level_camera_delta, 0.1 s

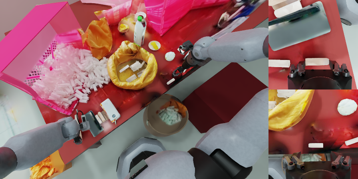R 280 754 430, -10 98 14, 82 0 58, 85. L -347 893 52, -17 98 -6, 32 0 -95, 64. Camera 907, 0 92 39, 100 0 0

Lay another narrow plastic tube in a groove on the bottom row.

R500500500500500500501 L500500501500500499488
